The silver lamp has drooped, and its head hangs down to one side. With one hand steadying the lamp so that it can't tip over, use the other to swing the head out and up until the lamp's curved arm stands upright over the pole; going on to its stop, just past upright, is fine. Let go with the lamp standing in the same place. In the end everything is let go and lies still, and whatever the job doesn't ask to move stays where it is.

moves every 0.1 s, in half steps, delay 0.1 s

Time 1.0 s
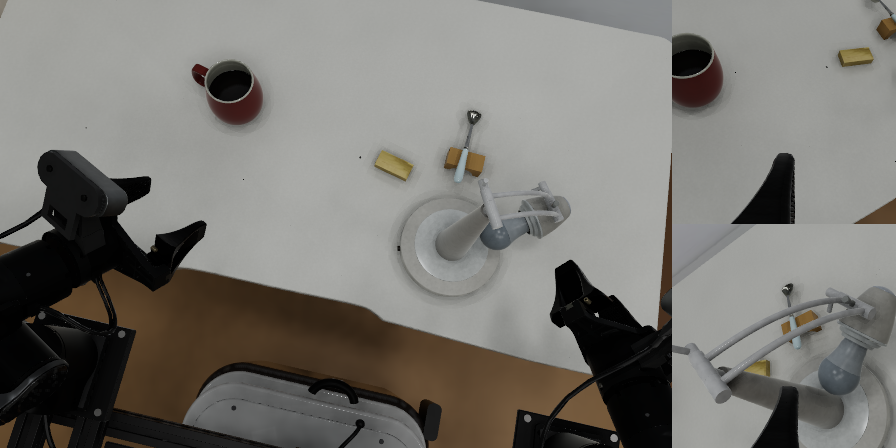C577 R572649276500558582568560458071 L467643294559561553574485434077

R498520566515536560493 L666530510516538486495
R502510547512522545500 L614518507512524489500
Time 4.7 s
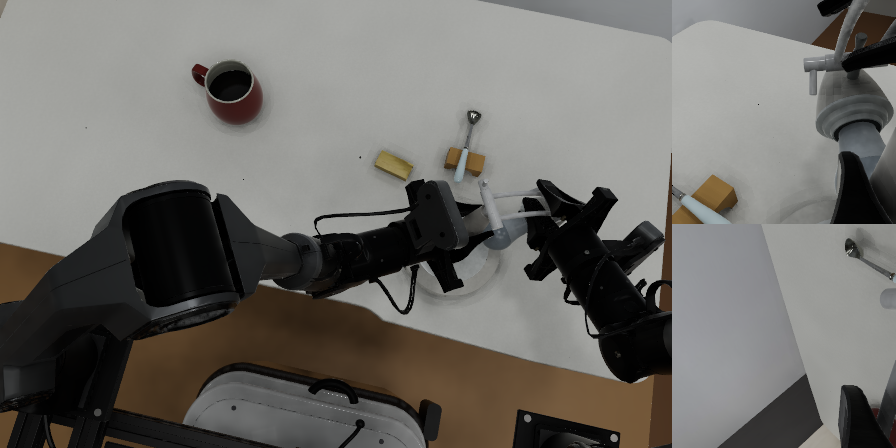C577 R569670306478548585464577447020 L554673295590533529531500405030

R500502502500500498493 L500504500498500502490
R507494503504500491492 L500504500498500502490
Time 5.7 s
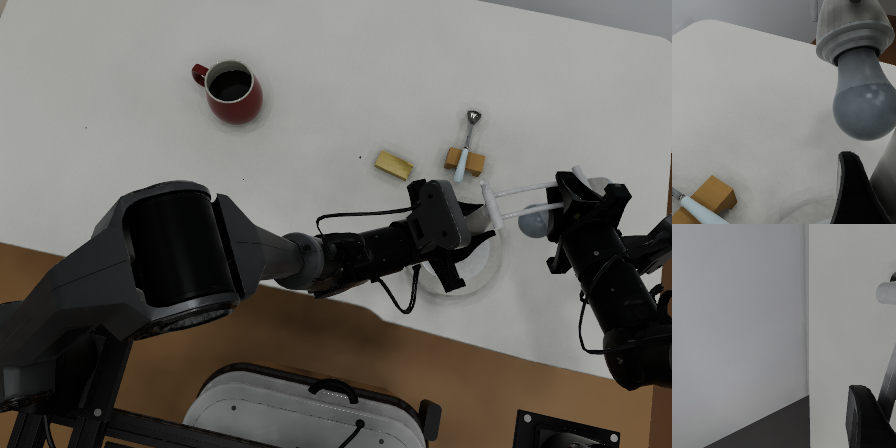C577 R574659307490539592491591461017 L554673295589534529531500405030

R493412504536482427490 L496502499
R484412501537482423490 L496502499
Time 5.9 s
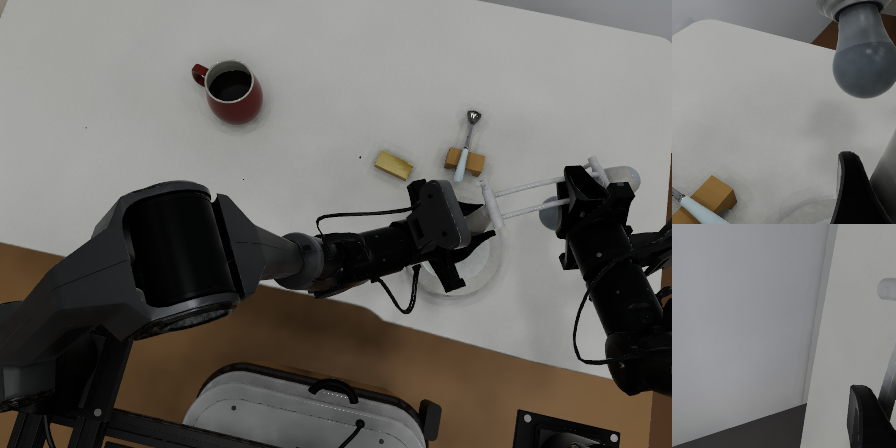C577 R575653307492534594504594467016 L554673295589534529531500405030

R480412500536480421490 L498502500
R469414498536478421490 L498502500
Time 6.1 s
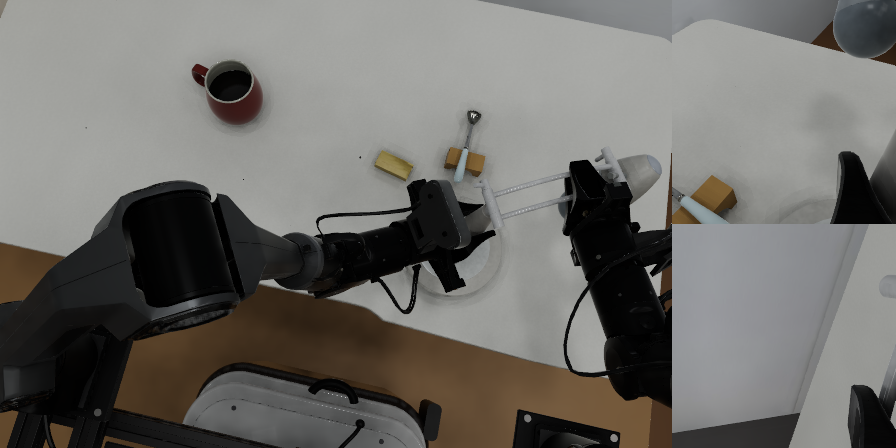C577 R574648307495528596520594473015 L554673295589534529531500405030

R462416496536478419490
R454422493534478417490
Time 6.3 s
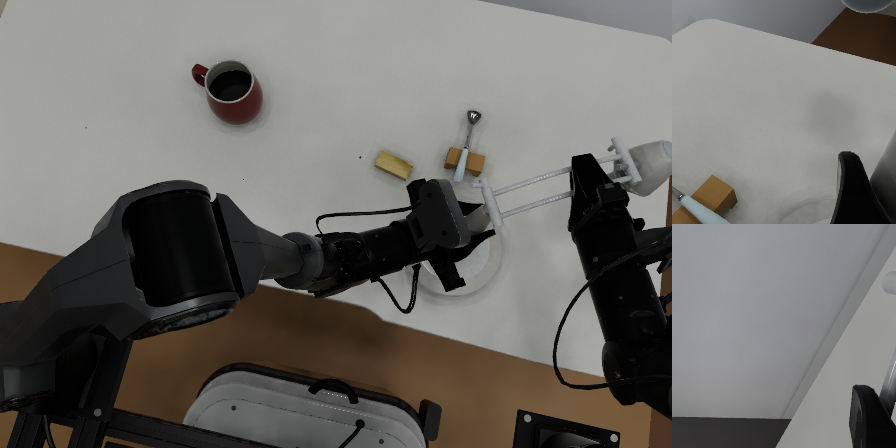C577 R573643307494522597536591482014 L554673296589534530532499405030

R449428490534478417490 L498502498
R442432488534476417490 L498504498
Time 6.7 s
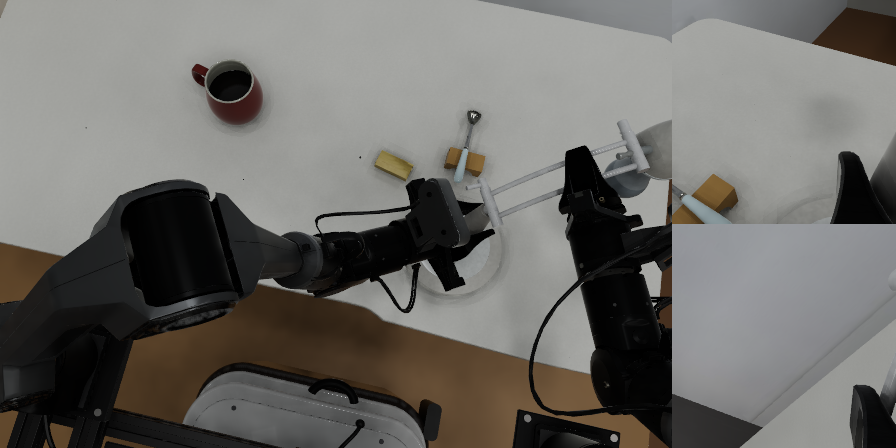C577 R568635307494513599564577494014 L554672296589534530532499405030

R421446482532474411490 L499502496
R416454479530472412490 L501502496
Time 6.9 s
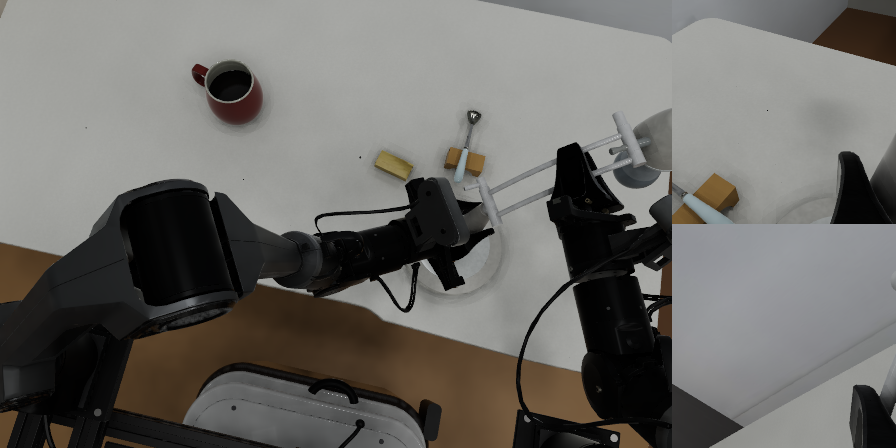C577 R564631306492508599577564501014 L554672296589534530532499405030

R411462478528472412490 L501502496
R409474476524472413490 L501504496
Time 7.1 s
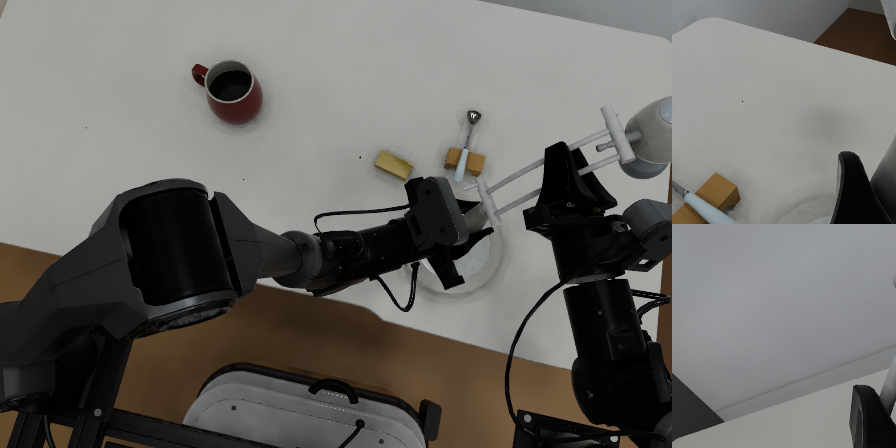C577 R559628305488504599587548509014 L553672296589534530533498406030

R409484476523474413490 L503502495
R415494477518476423490 L503502493
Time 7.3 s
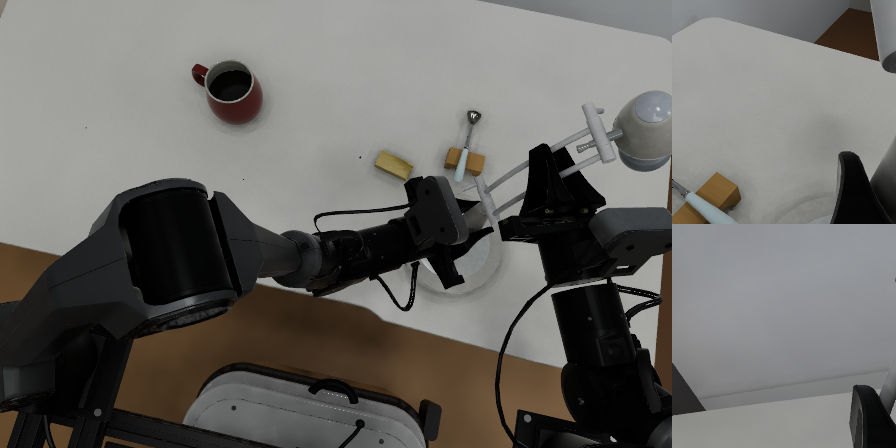C577 R554626304484501599594530515014 L553672296589534530533498406030

R424502479514478432490 L503504493
R437508483509480447490 L503504493
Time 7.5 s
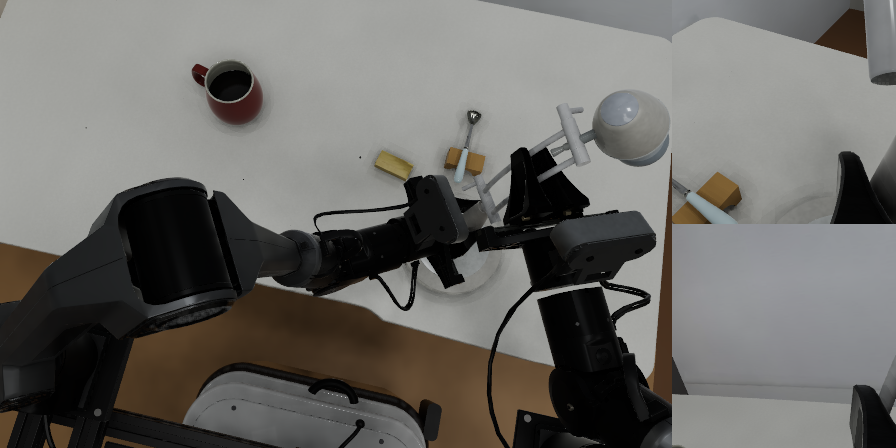C577 R549625303480499598597513520014 L553672297589534531533498406030

R448512486505484458490 L503502493
R461512490504486471490 L503502493
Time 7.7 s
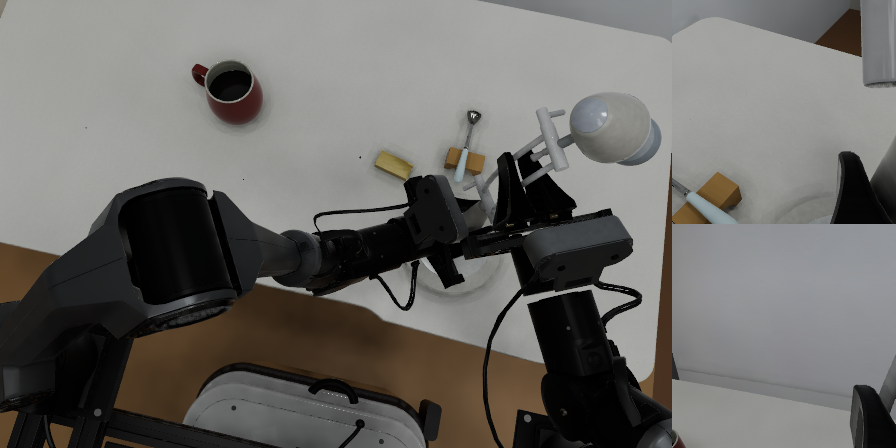C577 R547624302477499597597504523014 L553672297589534531533498406030

R470512494502488479490 L503502493
R476510495501490484490 L503502493
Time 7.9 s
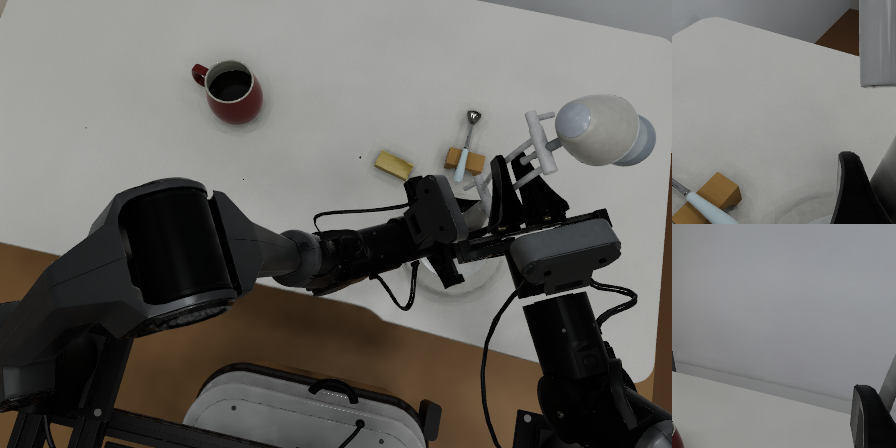C577 R546624301477499597597501523014 L553672297589534531533498406030

R478508494501490485490 L501502496
R476508495501490485490 L501502496
R476508495501490485490 L501502496
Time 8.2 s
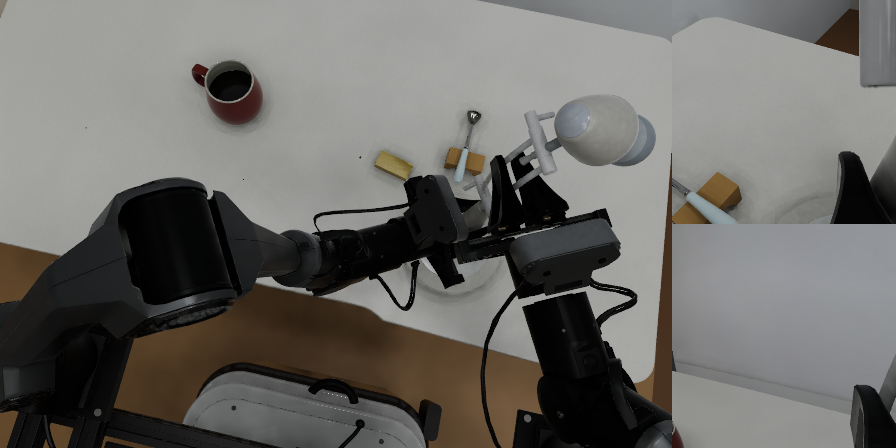C577 R546624301476499597597501524014 L553672297589534531533498406030

R481506496501492487490 L501502496
R485504497500494492490 L501502496
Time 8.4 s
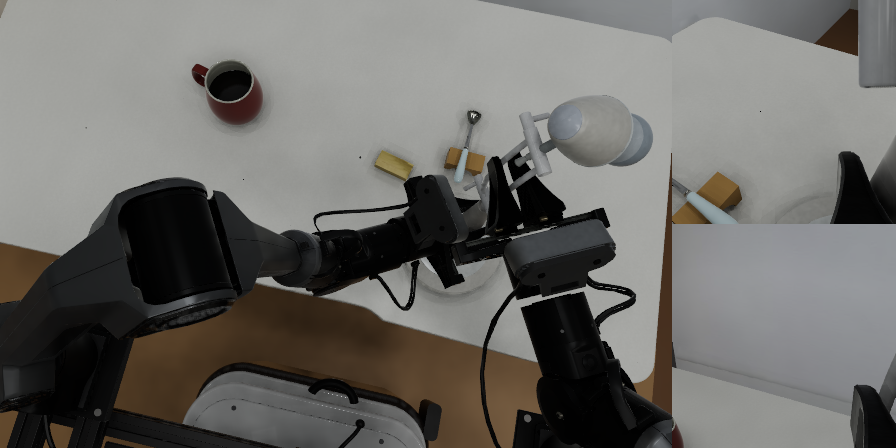C577 R544625301474499597597496526013 L553672297589534531533498406030

R491504498 L501502496
R496504499 L501502496
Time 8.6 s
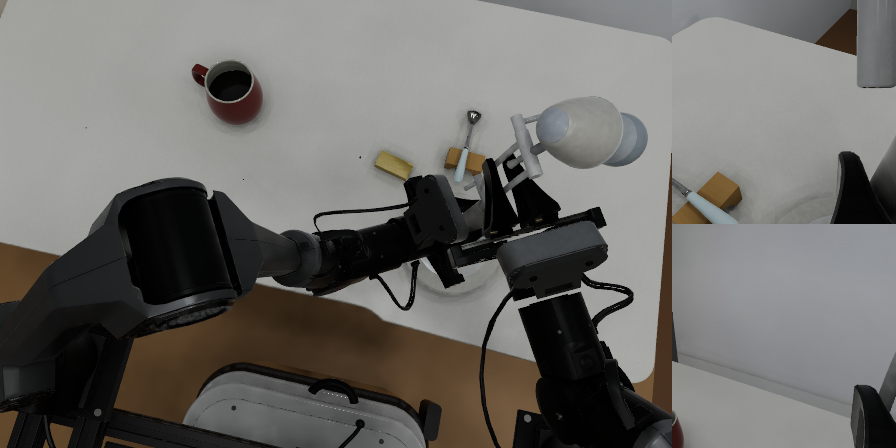C577 R543625301473500596596494527013 L553672297589534531533498406030

L501502496
L501502496
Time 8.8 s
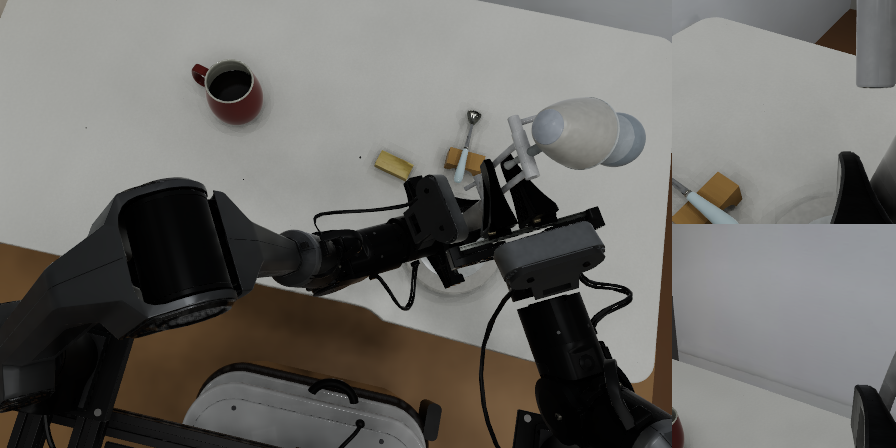C577 R543625301472500596596494527013 L553672297589534531533498406030

L501502496
hold
R506502501497500503540
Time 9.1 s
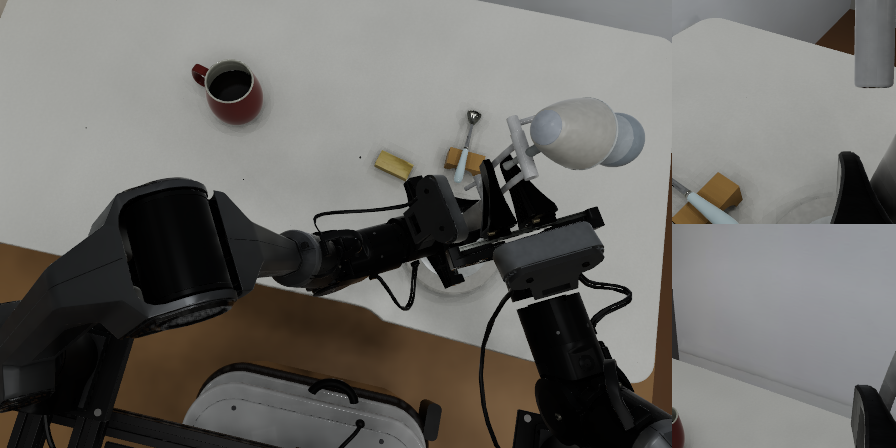C577 R543625301472500596596493527013 L553672297589534531533498406030

R511502502497500503540
R513502501497502505537
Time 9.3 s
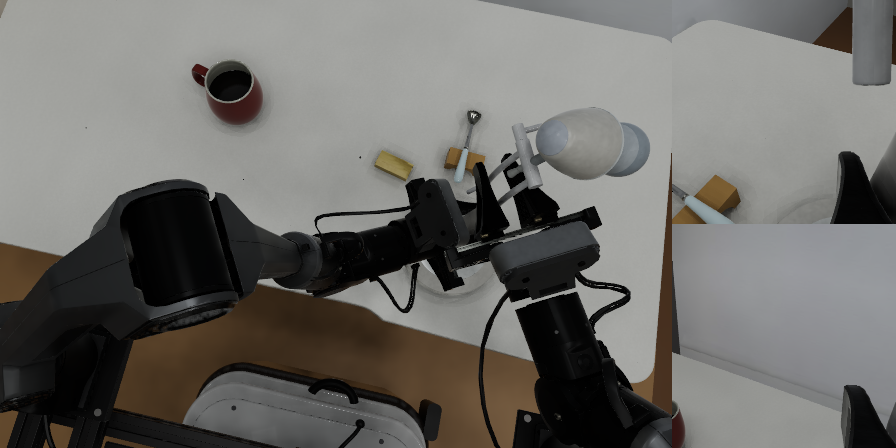C577 R541627300469504595594490532042 L554672294590533528529502404030

R523492501501506512517 L493502516491492498490
R532488487501510514505 L494502518491492498490
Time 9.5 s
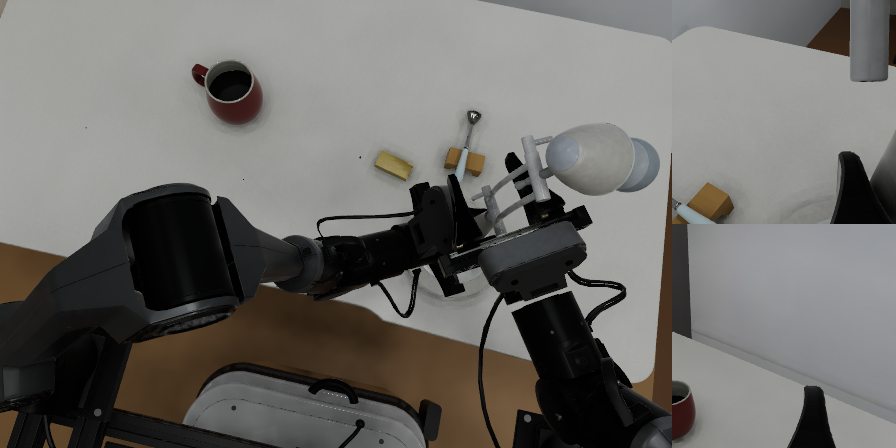C577 R540628300467504594594489533058 L554672294590533528529503404030

R538488469499512515500 L494502518491492498490
R546488447490512512500 L495500515493494497490
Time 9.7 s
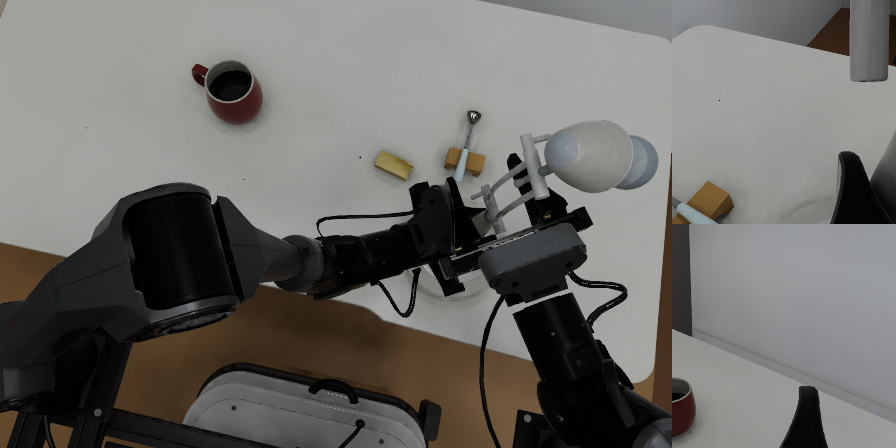C577 R540628298466505594593488534059 L554672294590534528530501405030

R551488434484514510500 L496498511496496499490
R551496432473514506500 L498498509498496498534
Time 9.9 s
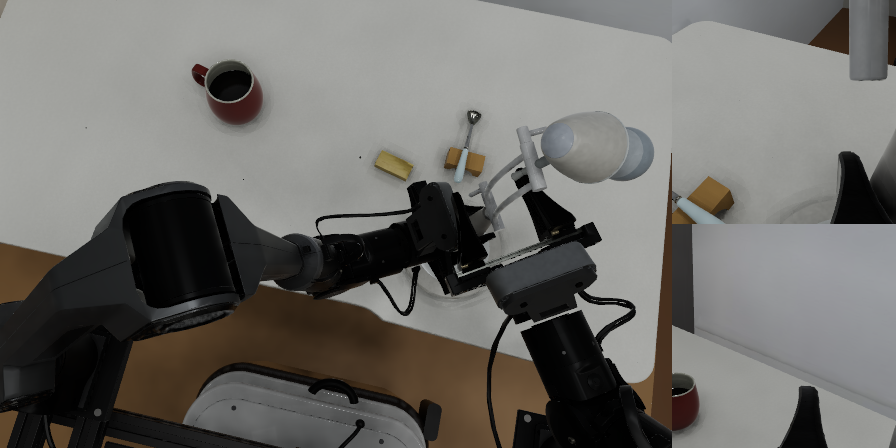C577 R542626292466507594593487534059 L554673294590534529530500405030

R550504438466514505500 L498498509498496498534
R540510457469512509500 L498494509497496497524
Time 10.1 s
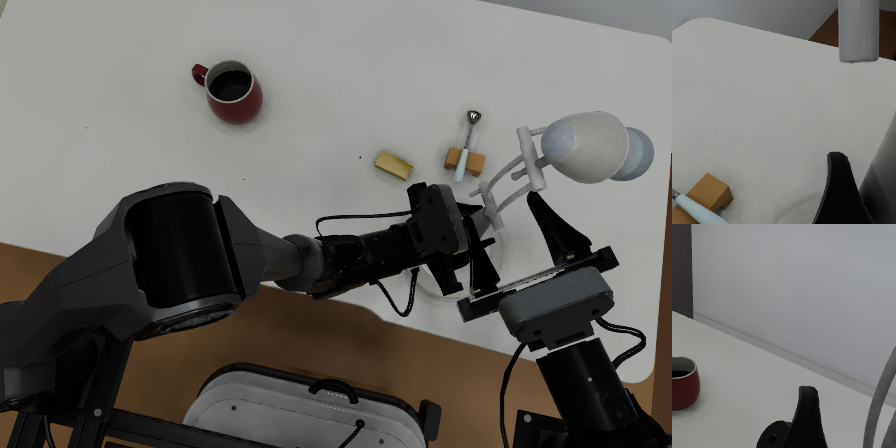C577 R545626287468514594593486534059 L553676293589537527529502404058

R530506469474512512500 L503478516496494493506
R528500476479512515500 L505474515498494490500
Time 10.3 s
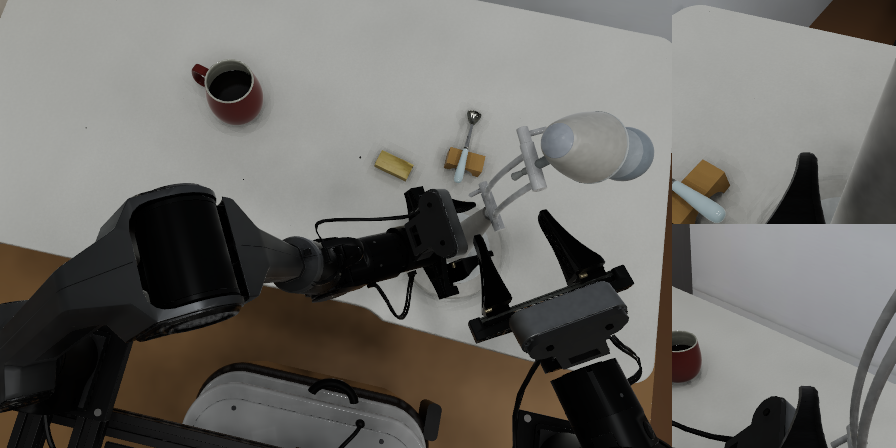C577 R546627283468520592593487535059 L553676293589538527529502404063

R528496486484512514500 L492472510498494490500
R530496496489516515500 L479468507498496492500
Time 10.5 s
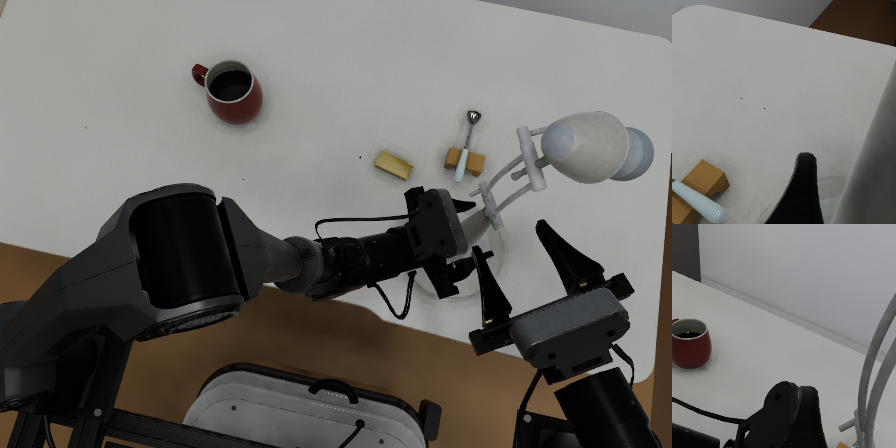C577 R546627281467524591592487537059 L553675293589537528529501404063

R527496502494516518500 L452464494499496494500
R523494503495514517500 L432464486
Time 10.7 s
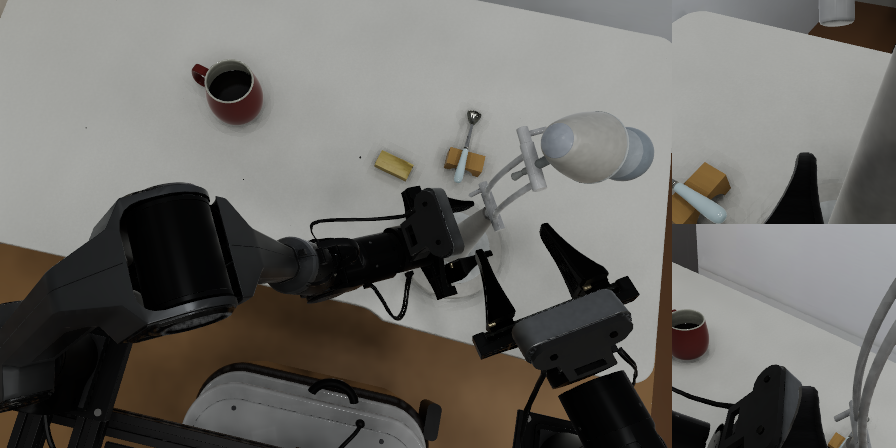C577 R546627281468525591592487536059 L550673292589536528529500404063

R523494503496514519500 L427464483
R523494503496514519500 L430464486
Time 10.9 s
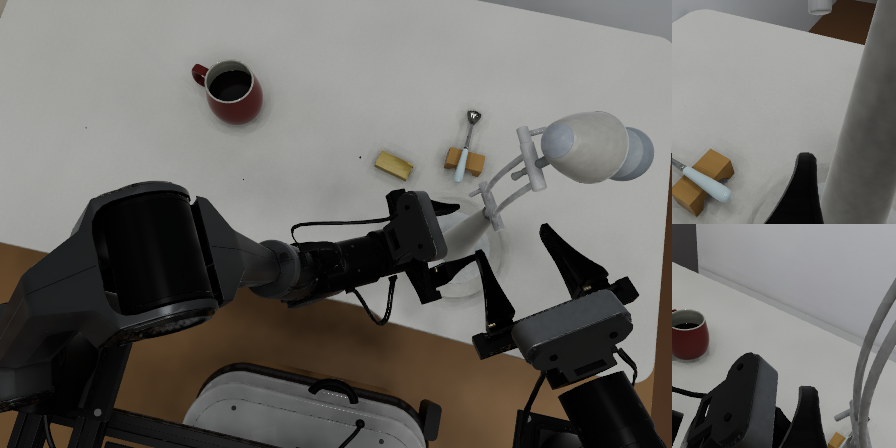C577 R546627281468525591593488536059 L543671290589536528529500404063

R519496504495512515500 L456472495
R515496503496508511500 L480480502
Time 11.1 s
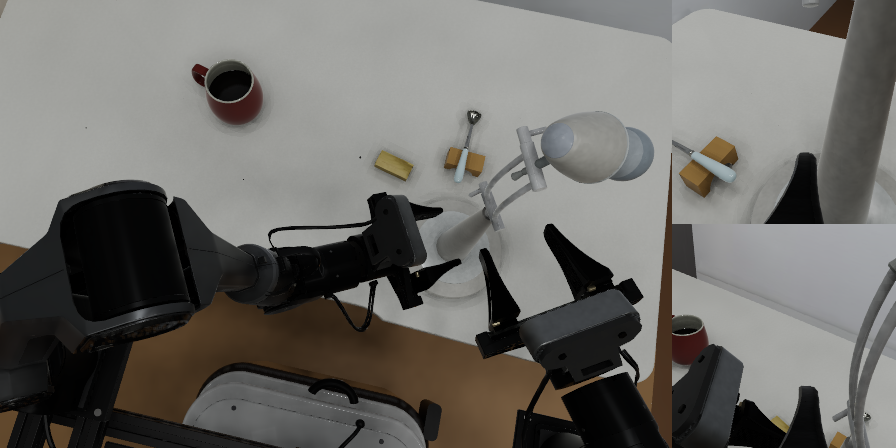C577 R548627281470525592594492533059 L539669289589536528529500404063

R507498503499504506500 L495488505
L497492507
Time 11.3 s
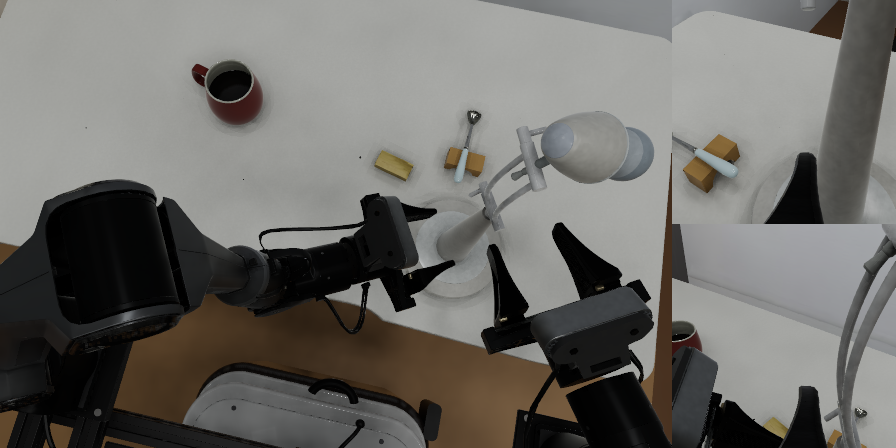C577 R550626282473524593595494529059 L538668289589535528529500404063

R496502499 L498492509
R493502497 L498492509
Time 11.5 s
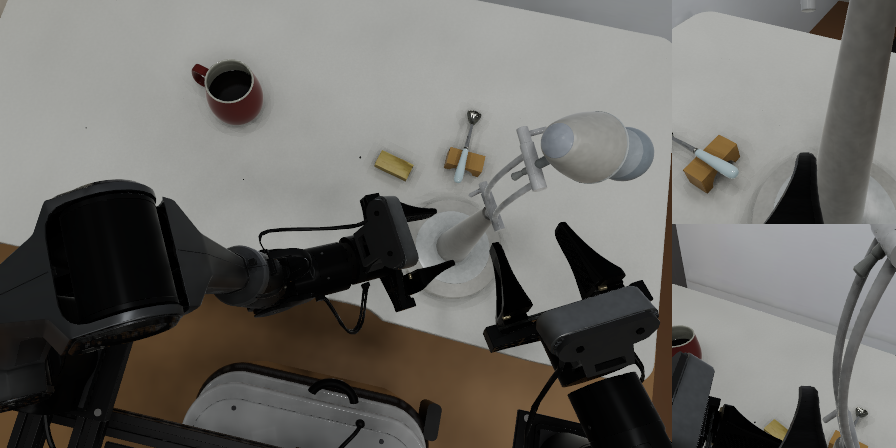C577 R550626282473524593596496529059 L538668289589535528530500404063

R496502499 L499494506
R498502498 L499496504
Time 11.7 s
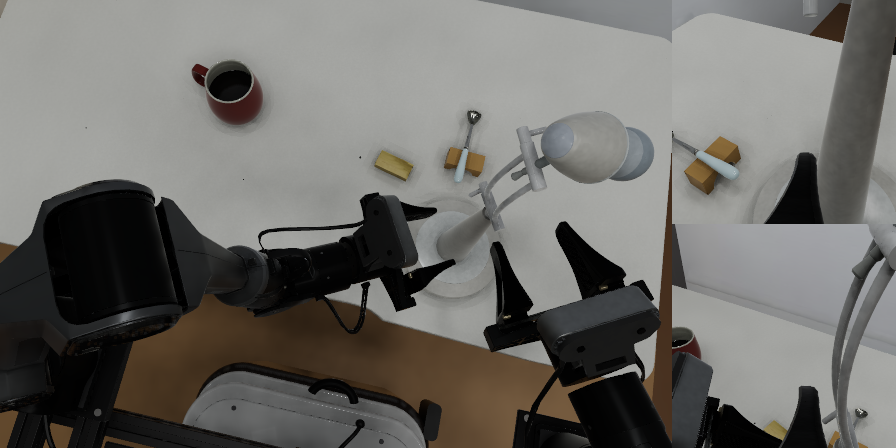C577 R550626282473524593596496529059 L538667289590534528530500405063

R496504499
hold
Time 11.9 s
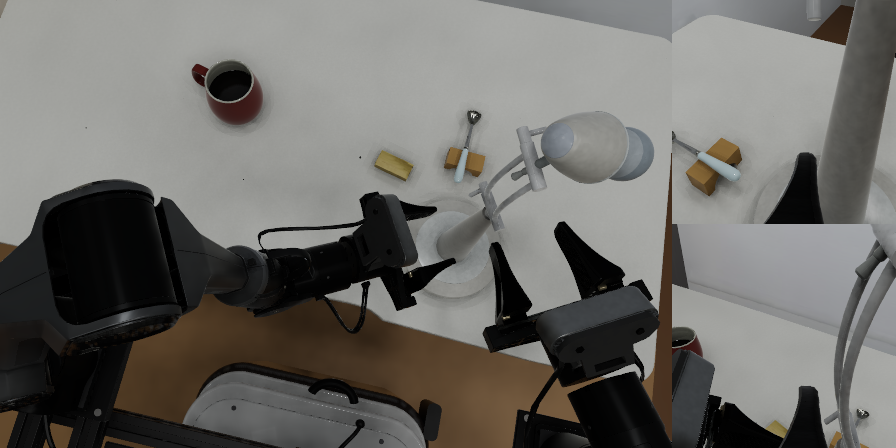C577 R549626282472524593595496530059 L538667289590534529530500405063

hold
hold
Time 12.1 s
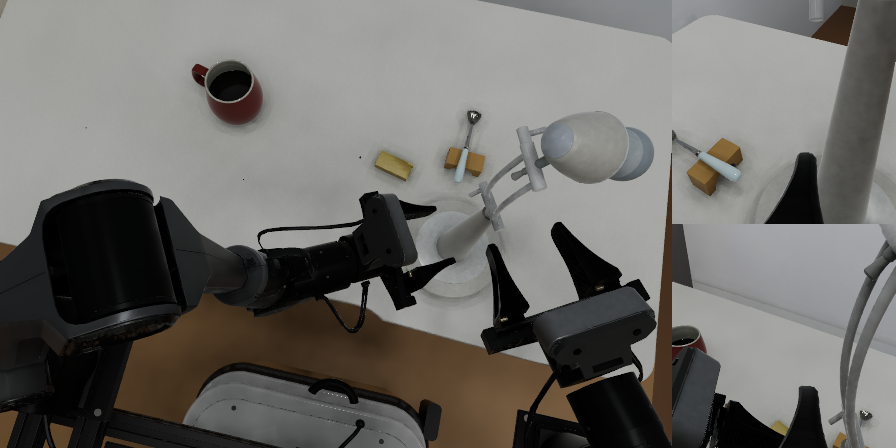C577 R549626282471524593595495531059 L538667289589534529531500405063

hold
hold
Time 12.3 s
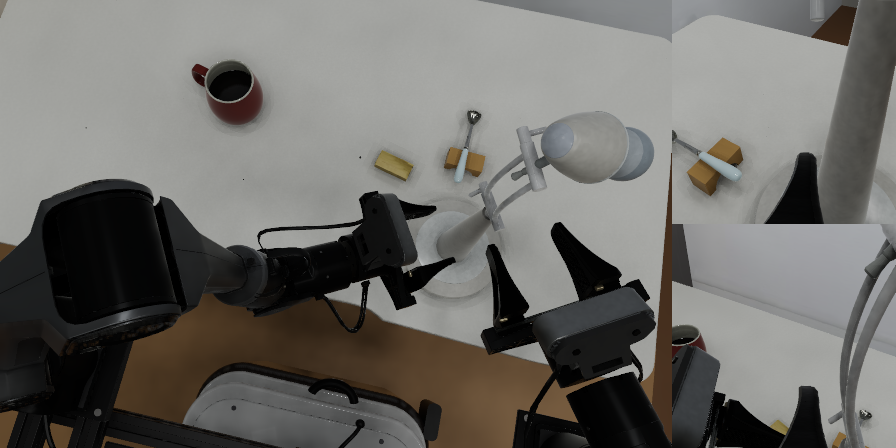C577 R549626281471524593595495531059 L538667289589534529531500405063

hold
hold
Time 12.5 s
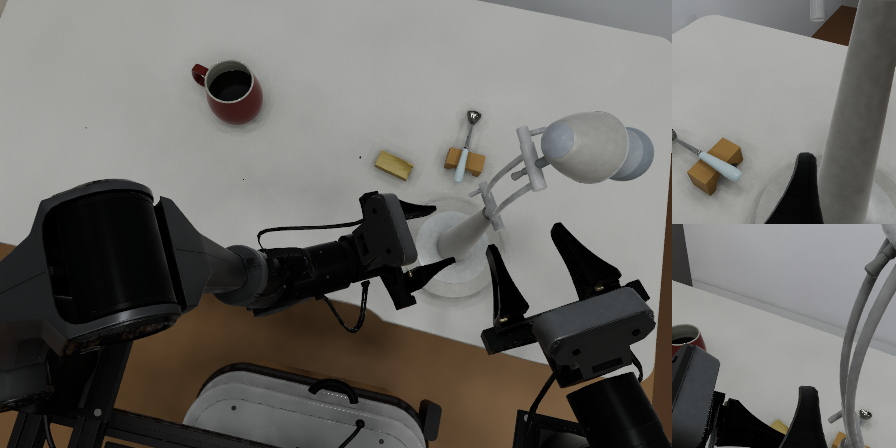C577 R549626281471524593595495531059 L538667289589534529531500405063

hold
hold
